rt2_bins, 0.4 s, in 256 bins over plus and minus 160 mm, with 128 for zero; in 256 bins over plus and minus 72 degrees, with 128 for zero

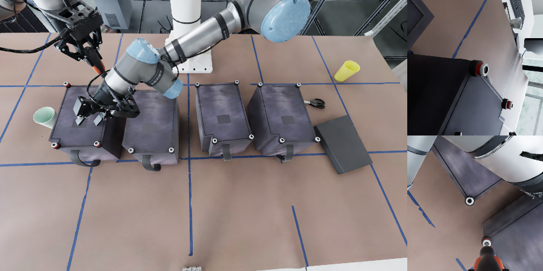R 340 -300 291, -4 -2 -100, 81 -59 -2, 34. L 516 -333 192, 38 -73 -57, 38 -44 81, 55. Camera 807 9 705, -40 7 -91, 6 100 5

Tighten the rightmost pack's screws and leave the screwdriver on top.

0 128 128 125 128 128 128 226 128 128 128 128 128 128 94
